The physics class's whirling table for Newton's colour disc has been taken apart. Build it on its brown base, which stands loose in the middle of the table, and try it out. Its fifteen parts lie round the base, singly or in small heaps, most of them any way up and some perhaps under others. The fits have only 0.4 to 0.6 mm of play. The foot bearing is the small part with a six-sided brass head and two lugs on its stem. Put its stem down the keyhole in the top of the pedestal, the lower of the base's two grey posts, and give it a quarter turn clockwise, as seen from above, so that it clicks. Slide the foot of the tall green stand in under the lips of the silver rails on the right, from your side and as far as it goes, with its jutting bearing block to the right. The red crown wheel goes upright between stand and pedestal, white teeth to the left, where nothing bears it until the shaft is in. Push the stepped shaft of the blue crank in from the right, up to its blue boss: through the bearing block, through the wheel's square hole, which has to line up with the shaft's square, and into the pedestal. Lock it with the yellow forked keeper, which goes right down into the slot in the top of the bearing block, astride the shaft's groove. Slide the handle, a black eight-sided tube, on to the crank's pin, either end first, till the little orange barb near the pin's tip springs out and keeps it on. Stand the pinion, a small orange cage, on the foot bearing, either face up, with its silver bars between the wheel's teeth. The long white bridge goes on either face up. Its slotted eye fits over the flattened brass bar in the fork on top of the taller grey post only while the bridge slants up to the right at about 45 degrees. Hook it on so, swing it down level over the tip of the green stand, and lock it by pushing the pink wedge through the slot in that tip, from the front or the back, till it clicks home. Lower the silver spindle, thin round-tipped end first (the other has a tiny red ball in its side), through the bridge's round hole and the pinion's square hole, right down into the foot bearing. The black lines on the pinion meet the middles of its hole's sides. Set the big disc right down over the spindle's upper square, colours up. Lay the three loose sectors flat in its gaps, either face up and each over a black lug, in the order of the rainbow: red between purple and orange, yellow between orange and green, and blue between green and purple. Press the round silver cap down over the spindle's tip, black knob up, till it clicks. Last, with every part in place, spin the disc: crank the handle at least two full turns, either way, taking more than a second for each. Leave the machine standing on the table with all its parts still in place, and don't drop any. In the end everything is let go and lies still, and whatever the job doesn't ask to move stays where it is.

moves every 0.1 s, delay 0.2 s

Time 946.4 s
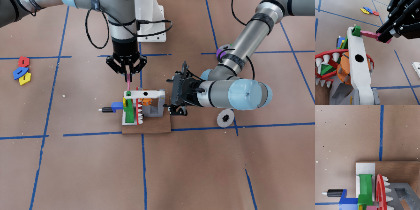C564 R482653347501597474600500503013 L512663339441570539514460591088

R500500496
R500500496
R500500496
R500499496
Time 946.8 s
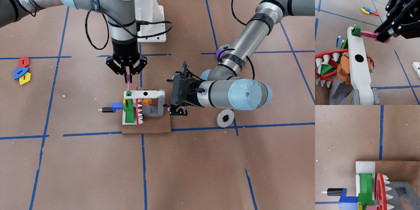C564 R482653346501597474600500503013 L512663339441570539513460591088

R500499496
R500500496
R500500496
R500500496
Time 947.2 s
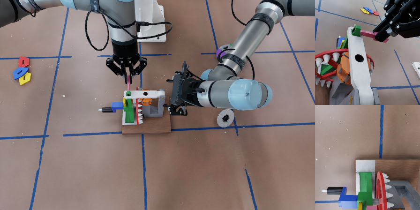C564 R482653345501597474600500503013 L512663339441570539513460591088

R500500496
R500500496
R500500496
R500500496
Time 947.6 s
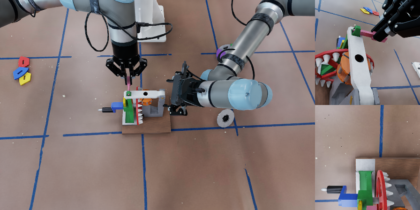C564 R482653344501597474600500503013 L512663339441570539513460591088

R500500496
R500500496
R500500496
R499500496
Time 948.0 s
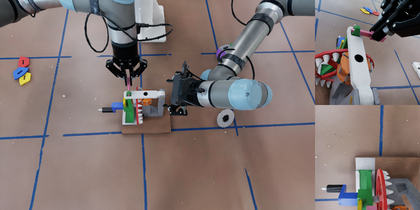C564 R482653343501597474600499503013 L512663339441570539513460591088

R500500496
R500500496
R500500496
R500500496
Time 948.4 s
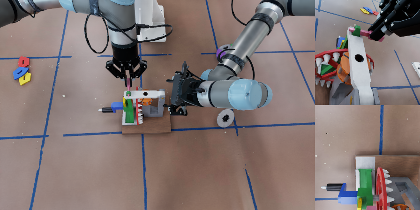C564 R482653342501597474600500503013 L512663339441570539513460591088

R500500496
R500500496
R500500496
R500500496
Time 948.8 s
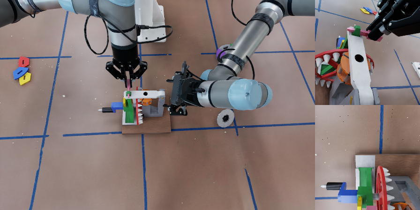C564 R482653341501597474600500503013 L512663339441570539513460591088

R500500496
R500500496
R500500496
R500500496
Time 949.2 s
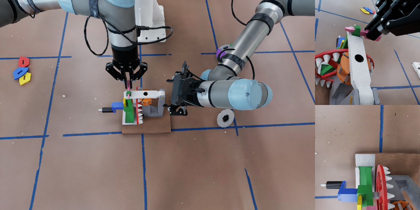C564 R482653340501597474600500503013 L512663339441570539513460591088

R500500496
R499500496
R500500497
R499500497
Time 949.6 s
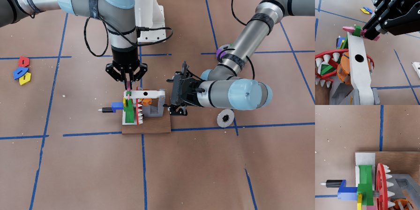C564 R482653339501597474600500503013 L512663339441570539513460591088

R499500497
R499500498
R499500498
R500500500
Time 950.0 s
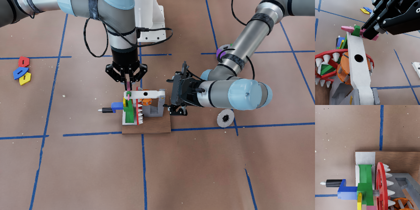C564 R482653338501597474600499503013 L512663339441570539513460591088

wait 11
R500500500500500500514
R500500500500500500510
R500500500500500500510
R500500500500500500510
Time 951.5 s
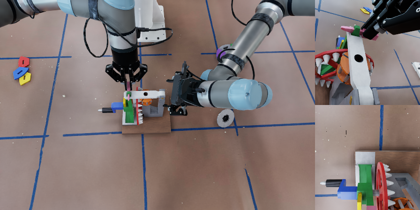C564 R482653338501597474600499503014 L512663339441570539513460591088

R500500500500500500508
hold
hold
hold
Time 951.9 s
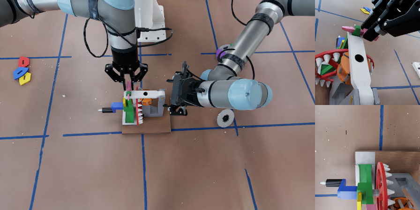C564 R482653338501597474600499503023 L512663339441570539513460591088

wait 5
R500485502
R500470504
R499451504500500500540
R499436503500500500540
R499447502500500500540
R499462502500500500540
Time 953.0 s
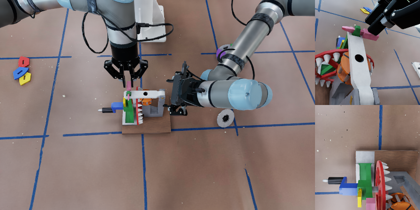C564 R482645339501597474600499503023 L512663339441570539513460591088

R499477501500500500540
R500488501500500500538
R500494500500500500523
R500497500500500500523
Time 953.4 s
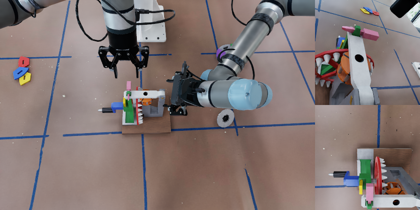C564 R482636339501597474600499503063 L512663339441570539513460591088

R500499500500500500517
R500500500500500500505
hold
hold
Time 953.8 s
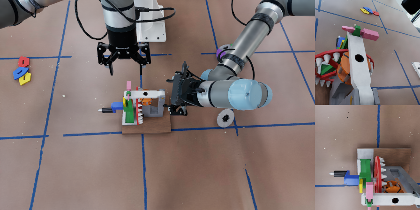C564 R482635339501597474600499503086 L512663339441570539513460591088

L500500500500498499500
L501498500502493494500
L504496501505485489500
L509495503508478483500
L514494506510473479500
L517493508510473479500
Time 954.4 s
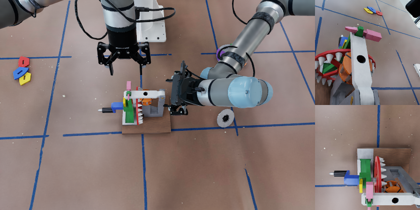C564 R482635339501597474600499503086 L512662339442573537504458591088

L517494509508477482500
L513496507506484488500
L509498505503491492500
L505499503502495496500
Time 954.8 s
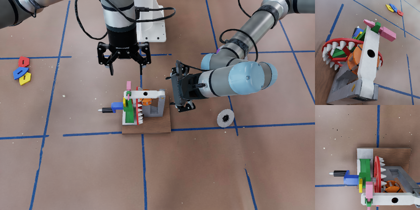C564 R482635339501597474600499503086 L516660340447579531478453585088

L503500502501498498500
L502501502
L501501501
hold
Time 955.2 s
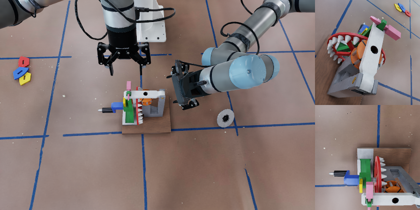C564 R482635339501597474600499503086 L517660341449581530473452584088

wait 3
L502503501501498498500
L508512504503492494500
L517524509505483486500
L530536515507472478500
